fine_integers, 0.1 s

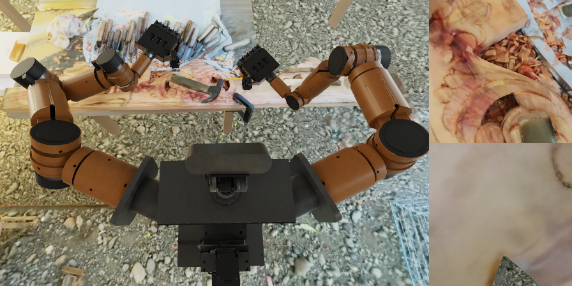R 550 -129 9, 10 11 -99, -99 -2 -11, 7, tips -97 -84 138, -81 -92 135, -52 -100 132, -37 -90 43, -19 -109 35. L 591 211 114, 4 -5 -100, 99 15 4, 23, tips -96 81 142, -86 102 145, -61 116 141, -37 90 42, -18 109 36. Camera -152 24 1037, 32 0 -95, -1 -100 -1
55034,-12939,941,-21429,20835,60,664,-9678,-8355,13849,-8129,-9194,13544,-5175,-9972,13153,-3709,-9037,4317,-1871,-10886,3548,59142,21074,11385,20117,23307,-105,2272,-9595,8055,14245,-8604,10174,14472,-6089,11582,14104,-3675,9015,4247,-1785,10868,3579

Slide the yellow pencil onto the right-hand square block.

55544,-14868,945,-21342,20925,41,661,-9751,-8420,13771,-8165,-9215,13485,-5194,-10003,13169,-3707,-9043,4338,-1874,-10890,3551,59148,21064,11401,20113,23300,-104,2192,-9614,8061,14240,-8643,10230,14501,-6126,11642,14135,-3718,9063,4217,-1801,10890,3574
